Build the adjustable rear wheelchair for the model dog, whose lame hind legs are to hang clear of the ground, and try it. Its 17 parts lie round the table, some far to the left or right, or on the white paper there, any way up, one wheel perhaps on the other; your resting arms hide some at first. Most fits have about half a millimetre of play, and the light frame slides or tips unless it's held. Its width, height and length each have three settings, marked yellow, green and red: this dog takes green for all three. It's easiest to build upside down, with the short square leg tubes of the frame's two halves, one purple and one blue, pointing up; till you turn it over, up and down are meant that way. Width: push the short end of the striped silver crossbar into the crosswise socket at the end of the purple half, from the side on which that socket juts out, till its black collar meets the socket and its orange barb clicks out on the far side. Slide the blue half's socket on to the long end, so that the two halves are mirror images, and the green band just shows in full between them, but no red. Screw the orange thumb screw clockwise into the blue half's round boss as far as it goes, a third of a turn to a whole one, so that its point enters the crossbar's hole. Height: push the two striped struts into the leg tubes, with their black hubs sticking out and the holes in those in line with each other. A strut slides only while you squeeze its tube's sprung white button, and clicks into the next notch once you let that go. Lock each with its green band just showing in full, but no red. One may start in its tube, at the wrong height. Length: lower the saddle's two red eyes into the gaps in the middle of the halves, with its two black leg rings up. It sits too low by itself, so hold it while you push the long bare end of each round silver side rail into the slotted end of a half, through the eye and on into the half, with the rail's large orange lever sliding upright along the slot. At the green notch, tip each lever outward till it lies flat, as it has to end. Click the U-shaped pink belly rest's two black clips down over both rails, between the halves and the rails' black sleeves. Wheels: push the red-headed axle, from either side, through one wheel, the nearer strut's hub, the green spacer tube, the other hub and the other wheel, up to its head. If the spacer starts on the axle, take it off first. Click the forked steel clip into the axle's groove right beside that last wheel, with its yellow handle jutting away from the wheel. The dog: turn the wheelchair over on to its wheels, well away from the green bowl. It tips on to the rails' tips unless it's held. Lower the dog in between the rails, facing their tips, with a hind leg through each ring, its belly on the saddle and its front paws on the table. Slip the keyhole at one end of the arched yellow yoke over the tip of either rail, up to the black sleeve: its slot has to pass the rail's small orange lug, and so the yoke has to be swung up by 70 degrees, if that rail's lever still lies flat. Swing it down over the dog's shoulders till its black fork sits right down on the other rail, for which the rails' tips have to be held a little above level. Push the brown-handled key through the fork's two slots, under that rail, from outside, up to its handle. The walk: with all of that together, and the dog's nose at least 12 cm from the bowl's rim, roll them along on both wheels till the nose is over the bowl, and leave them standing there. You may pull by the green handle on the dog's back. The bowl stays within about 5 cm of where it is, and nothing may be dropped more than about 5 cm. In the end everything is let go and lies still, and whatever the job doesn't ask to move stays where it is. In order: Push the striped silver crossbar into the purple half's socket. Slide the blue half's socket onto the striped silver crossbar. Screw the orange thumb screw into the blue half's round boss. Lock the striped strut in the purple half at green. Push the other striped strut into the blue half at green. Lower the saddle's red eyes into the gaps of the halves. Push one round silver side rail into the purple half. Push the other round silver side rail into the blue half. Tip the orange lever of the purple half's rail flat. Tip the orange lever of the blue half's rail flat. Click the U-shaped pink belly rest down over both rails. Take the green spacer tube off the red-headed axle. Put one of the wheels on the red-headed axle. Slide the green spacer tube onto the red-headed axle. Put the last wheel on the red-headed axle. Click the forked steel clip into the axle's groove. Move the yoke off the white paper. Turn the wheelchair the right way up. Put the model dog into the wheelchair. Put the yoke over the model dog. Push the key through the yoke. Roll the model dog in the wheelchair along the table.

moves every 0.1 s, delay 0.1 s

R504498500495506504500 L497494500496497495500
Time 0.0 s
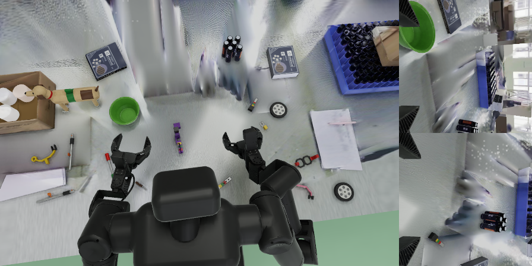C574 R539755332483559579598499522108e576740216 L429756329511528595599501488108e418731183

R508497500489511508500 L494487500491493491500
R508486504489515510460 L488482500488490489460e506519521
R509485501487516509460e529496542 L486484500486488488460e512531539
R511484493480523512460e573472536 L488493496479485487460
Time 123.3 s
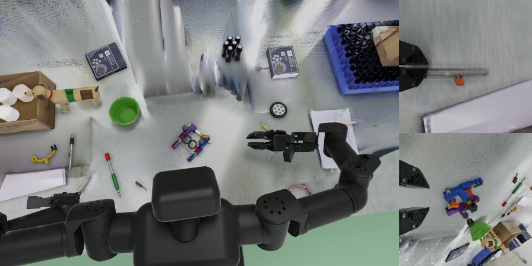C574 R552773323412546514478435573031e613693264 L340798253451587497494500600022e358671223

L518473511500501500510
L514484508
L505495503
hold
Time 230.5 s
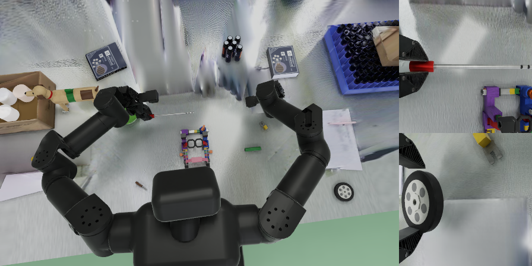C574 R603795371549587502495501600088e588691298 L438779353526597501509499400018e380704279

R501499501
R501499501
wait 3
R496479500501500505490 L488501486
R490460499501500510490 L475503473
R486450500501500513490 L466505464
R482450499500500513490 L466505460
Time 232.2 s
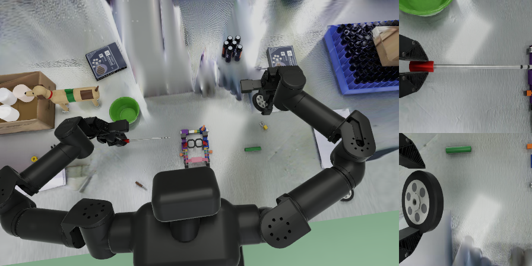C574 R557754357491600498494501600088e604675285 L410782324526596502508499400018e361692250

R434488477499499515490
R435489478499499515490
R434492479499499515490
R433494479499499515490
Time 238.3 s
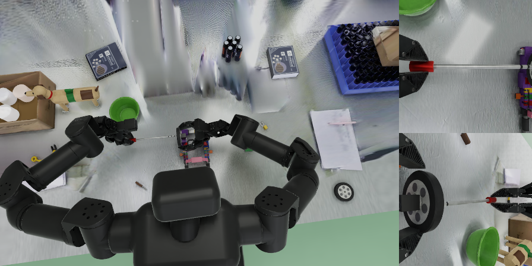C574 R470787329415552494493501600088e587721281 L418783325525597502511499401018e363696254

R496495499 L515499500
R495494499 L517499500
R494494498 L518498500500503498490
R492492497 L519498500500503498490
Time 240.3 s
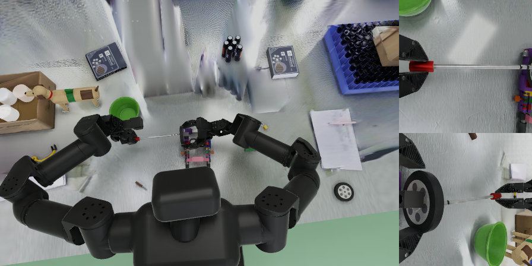C574 R474789332416554496496501600088e588720280 L422783326522597503513500401018e365698258

R484487490500497504490 L519497497500504496490
R484487490500497504490 L519497496500504496490
R500500500500500500490 L500500500500500500490
hold
R498498499 L497500499
R498498500 L497500499
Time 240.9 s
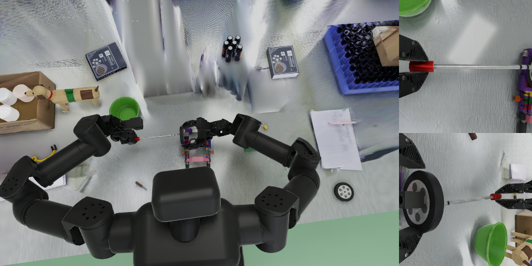C574 R474790331416554496496501600088e588720280 L421783326523597503512500401018e365698257

R498498500
R499498500
R499498501
R499498501
R499498501
R499498501
R499498501
R499498501 L495499500
R499498501 L490499500
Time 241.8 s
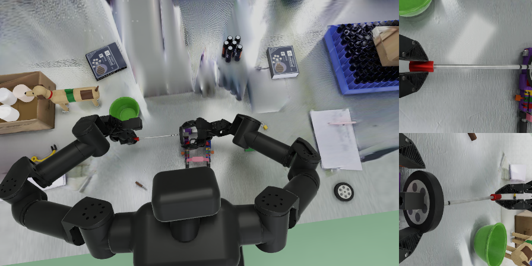C574 R473789331416554496495501600088e588720280 L421783326523597503512500401018e364697257

L491500500
R498497500 L495500503499502499490
R497495499500501501490 L498499505499504498490
R497495500 L497498506
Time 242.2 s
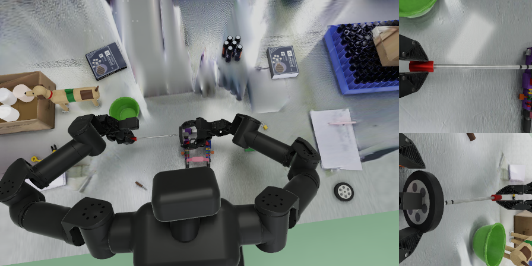C574 R472788331415553496496501600088e588720280 L417783327525597501510499400018e364697256

R500496500500502502490 L500498505501503499490
R502496500500502502490 L502498505501505499490
R502495499499502502490 L501498505500505499490
R501495500 L501498504500503499490
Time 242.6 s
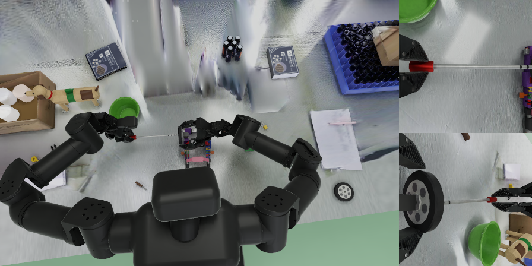C574 R472786331414551497497501600088e589720280 L418782329526597500504499400018e364696256

R502499501 L500498503
R502501501
R502502501
R502502501
R502501501
R502501501
R502502501
R502502501
R502501501
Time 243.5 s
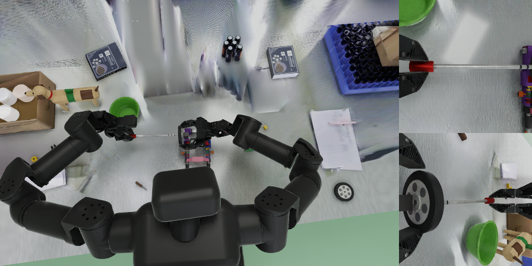C574 R472785331414550497498501600088e589720279 L418782329526596500503500400018e364696257

R502501501
R502501501
R502501501
R502501500
R503503501 L501500499
R504505501 L502500499
R503504500 L502500499
R502503499
R501502499
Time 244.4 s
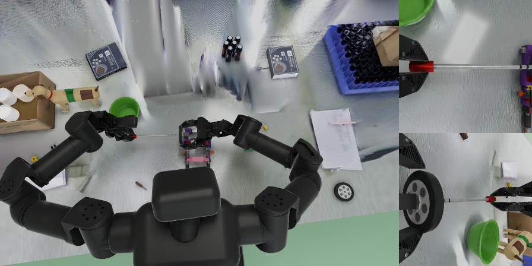C574 R473786331414550498498501600088e589720279 L418782329526596501503500400018e364697257

R501502499
R501502499
R501502499
R501502499
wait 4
L503500500
L505500500
L506500500
L506500500
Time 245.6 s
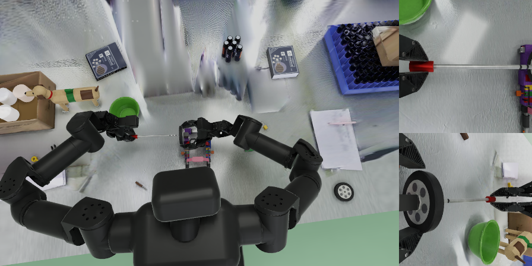C574 R473786331414551498498501600088e589720279 L420782329526596500503499400018e364697257

L506499501
L506499501
L503499501
hold
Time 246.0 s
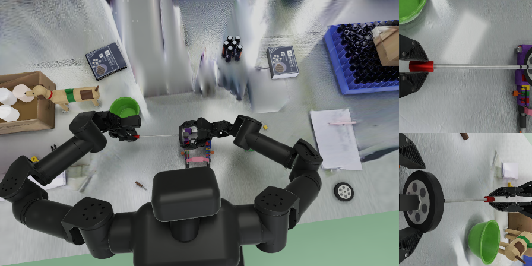C574 R473786331414551498498501600088e589720279 L422782329526596500503499400018e365698258

hold
hold
L503500501
L507500501
L509499500
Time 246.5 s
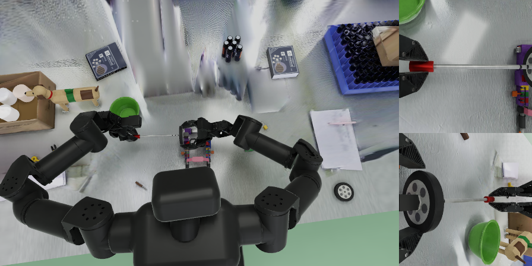C574 R473786331414551498498501600088e589720279 L423782329526596500503499400018e365698259

L508499500
L508500500
L509500501
L508500501
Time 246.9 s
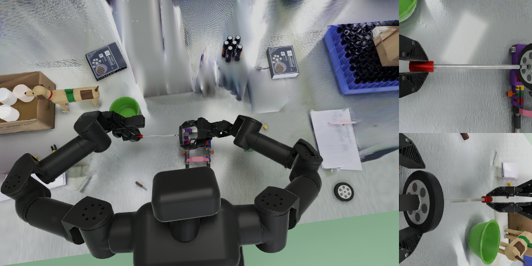C574 R473786331414551498498501600088e589720279 L426782329526596500503500400018e366699260

L508500500
L505500500
L506500500
L508499500
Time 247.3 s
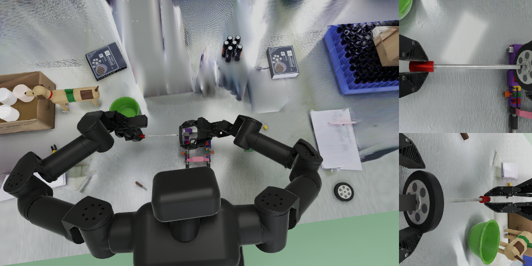C574 R473786331414550498498501600088e589720279 L429782329526597500504499400018e367700262

L506499500
L503499500
hold
hold
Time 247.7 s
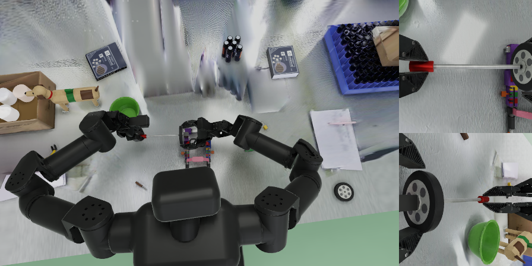C574 R473786331414550498498501600088e589720279 L430782329526597500504500400018e367701262

hold
R500500500500500500514
R500500500500500500512
R500500500500500500510
R500500500500500500505
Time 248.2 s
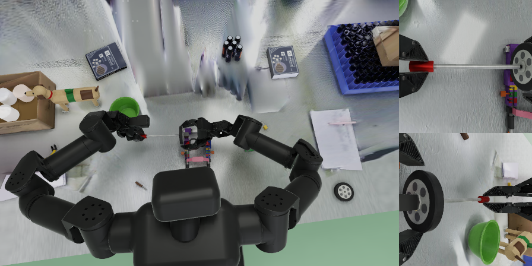C574 R473786331414551498498501600098e590720279 L430782329526596500503500400018e367701262

hold
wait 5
R509495500
R518490500
R526483503
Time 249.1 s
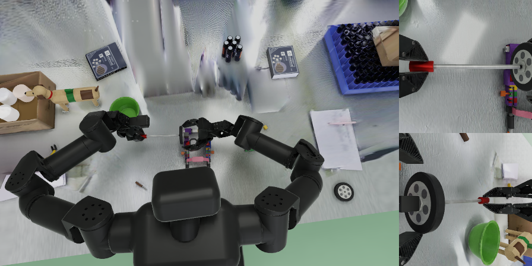C574 R476785330414551497498502600099e592718278 L430782329526596500503500400018e367701262

R528478503
R530475504
R530475503
R539487500502500494460
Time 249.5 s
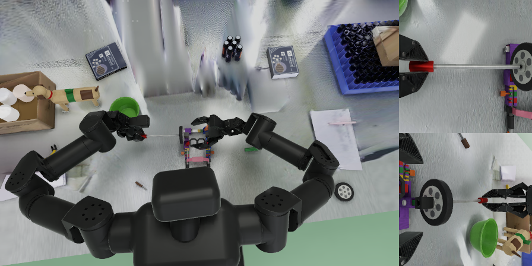C574 R488776331414551497498502600099e601711274 L430782329526596500503500400018e367701262

R547500496503500489460
R557508493502499484460
R563512490501499482460
R566512491502499481472e520475478
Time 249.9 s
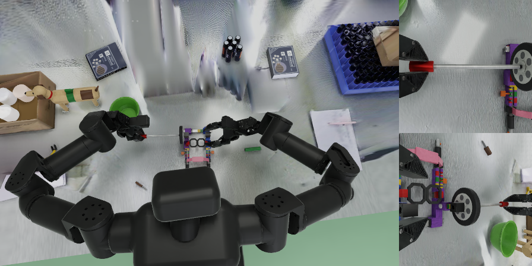C574 R510779328426568498497500600052e609701268 L430782329526596500503500400018e367701262

R568513489502499481482e517476477
R568513488501499481493
R569514487501498480500
R567513488501498481500
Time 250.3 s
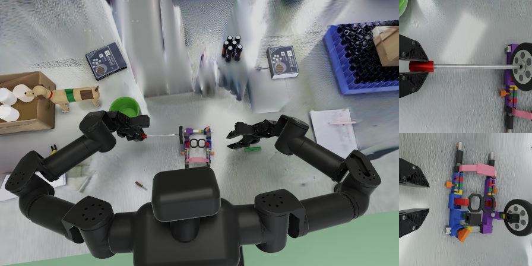C574 R539785323449586498494499600035e615691260 L430782329526596500503500400018e367701262

R565512489501499482500
R560511490501499483500
R555510490500498484500
R531506493500499491500
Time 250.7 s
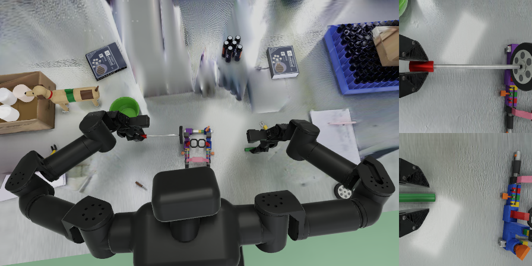C574 R565790319473596498491500600035e618684254 L430782329526596500503500400018e367701262

R509502497
hold
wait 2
R499511502
R497522503
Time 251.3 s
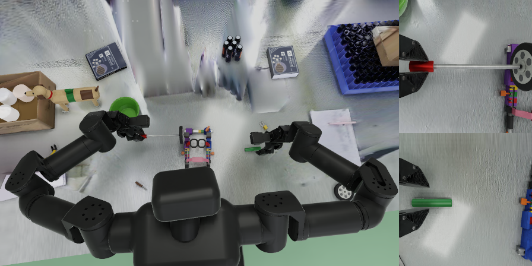C574 R566792319475597499492499600035e618684254 L430782329526596500503500400018e367701262

R495525501
R495524501
R495520501
R494518499
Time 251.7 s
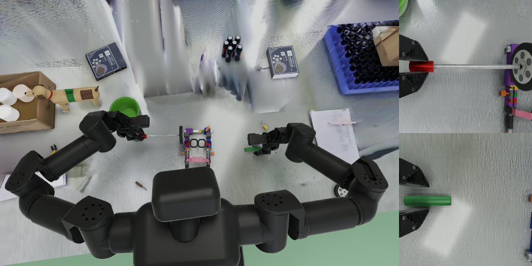C574 R565802319474597498492499600035e616690257 L430782329526596500503500400018e367701262

R495512499
R496507499
R498502501500499501466
R499501501499499500466
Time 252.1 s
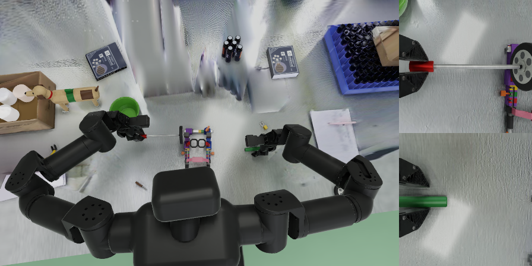C574 R564804319474596498491500600025e616692258 L430782329526596500503500400018e367701262

R500501500499500500476
R499500500500500500484
R499500500500500500484
R499501500500500500484
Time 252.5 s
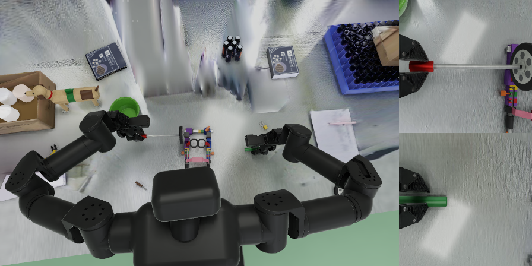C574 R563804319474597497491501600017e616691257 L430782329526596500503500400018e367701262

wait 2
R500490500
R500480500
R502469503
R503463504
R502476504
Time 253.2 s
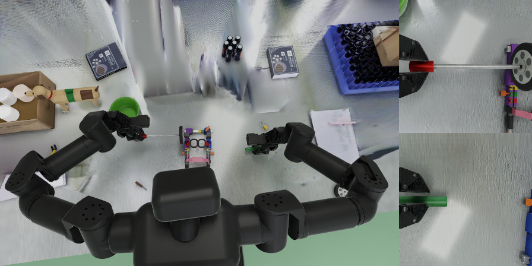C574 R564795318474597497491501600017e617688256 L430782329526596500503500400018e367701262

R501491504
R500498501
hold
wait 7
R490482501504500501490
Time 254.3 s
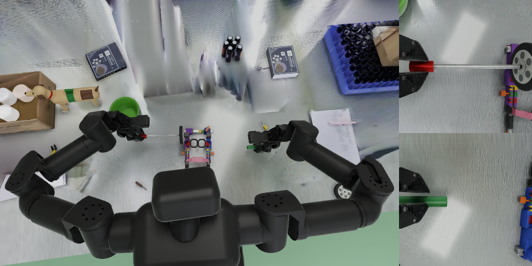C574 R564791319474597498491500600017e618684254 L430782329526596500503500400018e367701262

R480464502507500502490
R465459506509500504490
R456462509510501504490
R446467509511501504490
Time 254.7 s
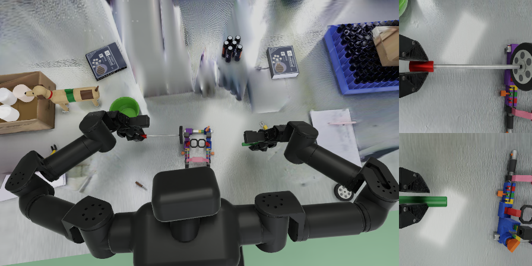C574 R552778321470595508493489599017e618682254 L430782329526596500503500400018e367701262

R440471511511501504490
R435477510510500504490
R434479511510500503490
R432483509510501504490
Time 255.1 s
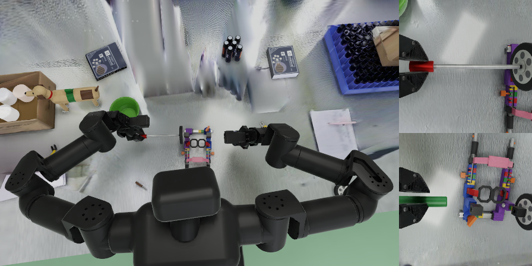C574 R529769325468592523497474597017e613691263 L430782329526596500503500400018e367701262

R430486508510500505490e462552544
R433496507510500504490e454553540
R434506504509501504490
R449521503510502504490
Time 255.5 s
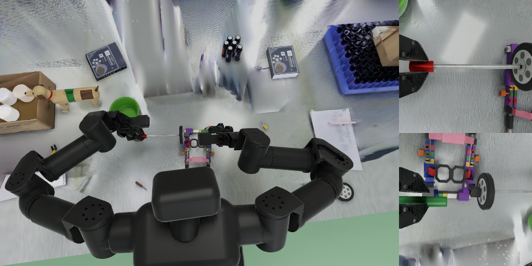C574 R503766331465585539501459591017e600708277 L430782329526596500503500400018e367701262

R463530505511502504490
R484526497504501501490
R494513493
R498502499
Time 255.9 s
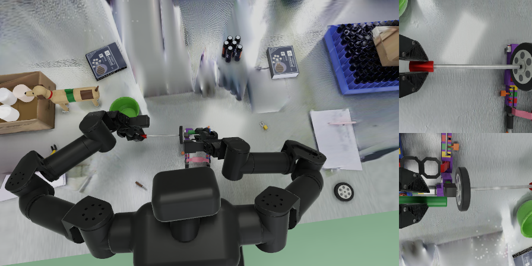C574 R494773332463580547504451587017e590719280 L430782329526596500503500400018e367701262

hold
hold
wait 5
R501504500500501500490
R501507499499502499490
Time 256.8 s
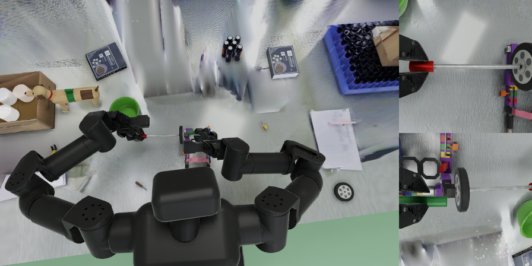C574 R494774332464580548505451587017e589720279 L430782329526596500503500400018e367701262

R502509499499503499490
R501509499500503500490
R504507499
R507504499
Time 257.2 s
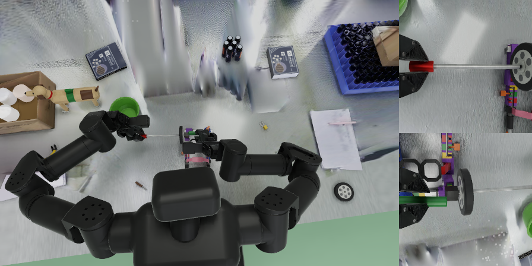C574 R495778331466580548508451587017e589722278 L430782329526596500503500400018e367701262

R506501501
R503500501
R499502502501500499490
R499505503501499497490
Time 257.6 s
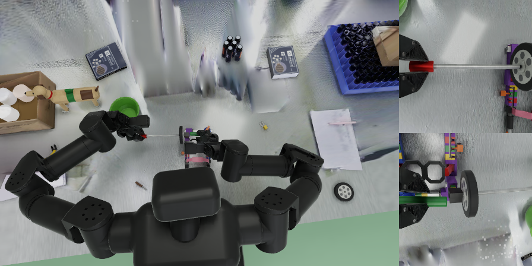C574 R496778332466580549508450587017e589721278 L430782329526596500503500400018e367701262

R499504502
R499503501500500497490
R500505500500500495490
R499506499500500494490
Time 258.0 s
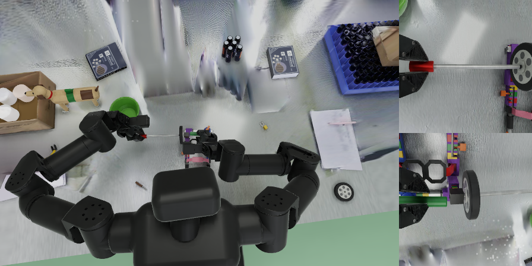C574 R496781332471582549504450586017e586721281 L430782329526596500503500400018e367701262

R499506499499500494490
R498505499499500494490
R500502501500500496490
R500497503e498492509
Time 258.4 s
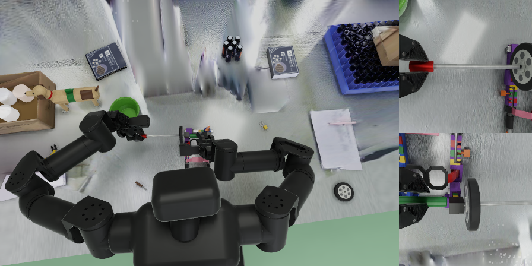C574 R496783330475585547500451587017e583719286 L430782329526596500503500400018e367701262

R500496504
R500497504
R499496505e502505494
R499497503e503508490
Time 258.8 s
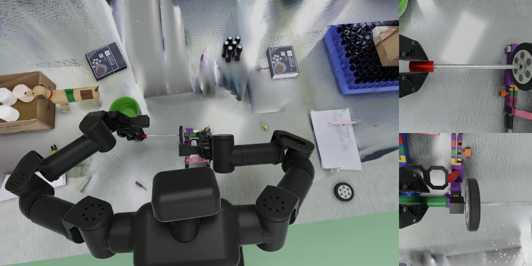C574 R496783331476584548501451587017e582717289 L430782329526596500503500400018e367701262

R500499501e504509489
Re504510489
R499499501 L500500503500502500490
R499498501 L500500506500503500490
R498498501 L501500507500504500490
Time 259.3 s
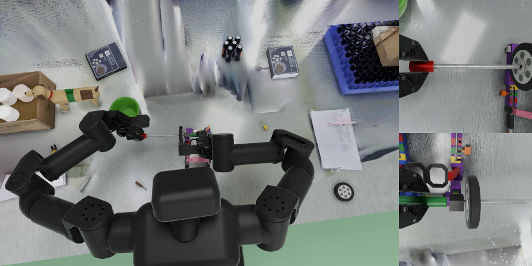C574 R496783331476585548501451587017e582716290 L430782330526596500501500400018e368701263

R499498501 L501501504
hold
hold
hold
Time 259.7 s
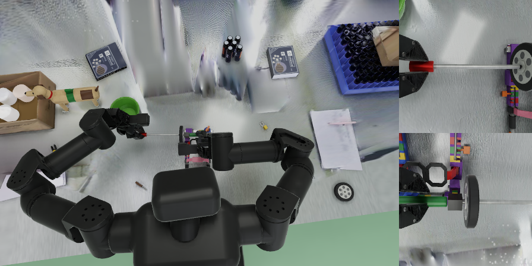C574 R496782332476584548501451587017e581716290 L430782331526596499499500400018e368701264

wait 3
L505499500503500500490
L509499501505500499490
L509499499505500499490
L505500498503500500490
L506500498494500500490
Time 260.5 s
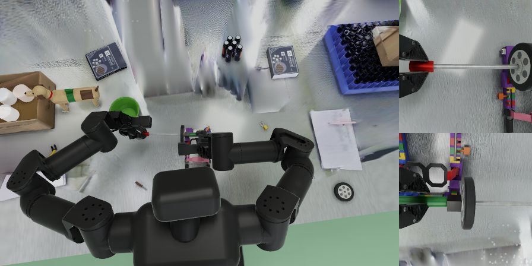C574 R496782332476584548501451587017e581716290 L433781332527596506499506400018e369702264

L507500499485500500490
L508500501493500500490
L509500501505500500490
L504500498505500500490
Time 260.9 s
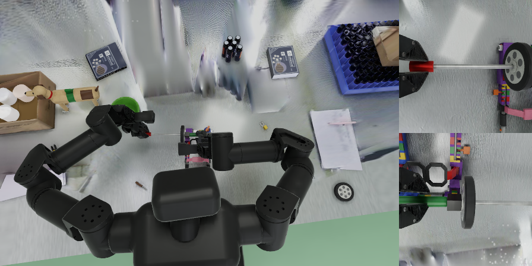C574 R496782332477584548501451587017e581715290 L436781332527596498498498400018e371703268

L500500497
L499501498
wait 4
L504500500
L509500502
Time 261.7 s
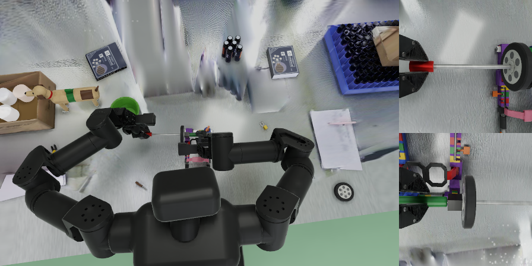C574 R496782332476584548501451587017e581715290 L436781332527596499499500400018e371703268

L517500501
L522500501
L524500501
R497500499 L525498500
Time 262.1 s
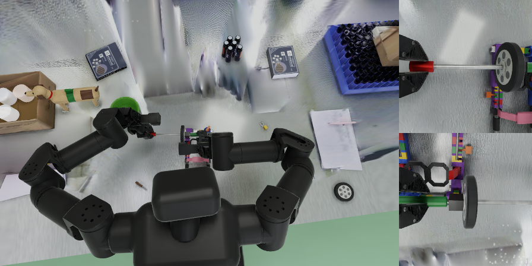C574 R496782332477584548501450587017e581715290 L443782332526597499499499400018e374705271

R498500499 L520498500
L514499501
L513499501
L511499501
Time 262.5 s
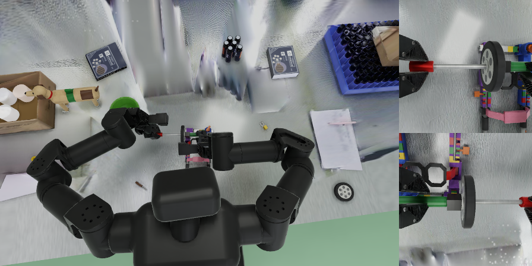C574 R496782332477584548501451587017e581715290 L450782331527596499499499400018e377707274

L509499501
L508499501
L508499501
L508499501
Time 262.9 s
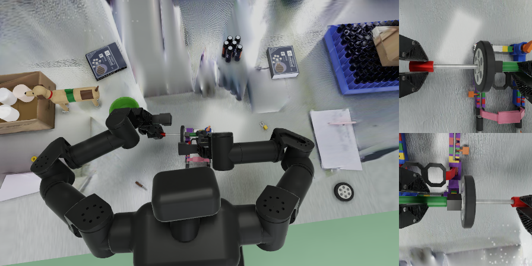C574 R496782332477584548501451587017e581715290 L453782331527596499499499400018e379708276

L506499501
L503499501
L501499501
hold
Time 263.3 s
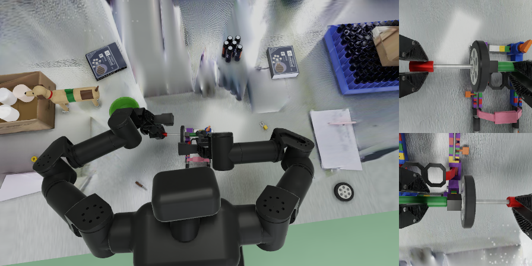C574 R496782332476584548501451587017e581715291 L454782331527596499498499400018e380709277

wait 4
R500500500500500500522
R500500500500500500522
R500500500500500500519
R500500500500500500508
hold
